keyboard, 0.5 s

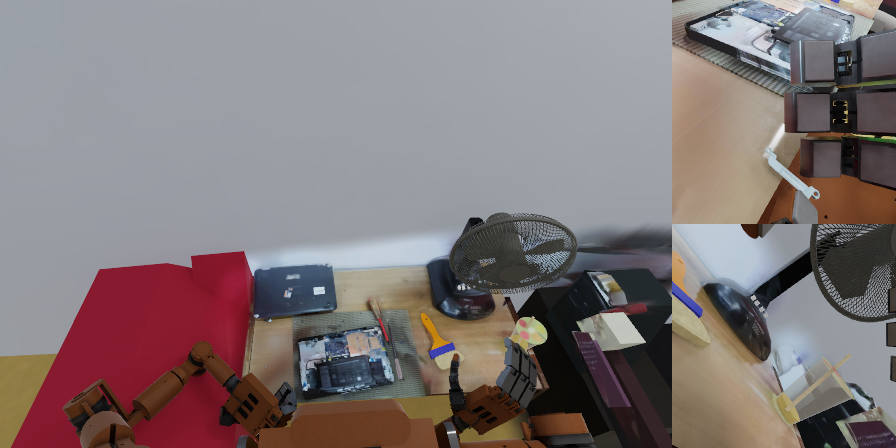R 424 1097 408, -6 36 93, -100 -5 -4, 114, tips -129 -30 147, -226 -162 112, -204 -195 108, -177 -221 95. L -223 1225 305, 14 81 58, 98 -20 4, 10, tips -136 67 121, -117 89 117, -82 103 112, -60 128 102. Camera 1226, -1 74 67, 100 1 0

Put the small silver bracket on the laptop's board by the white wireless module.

L> a1 r20 w11 x1
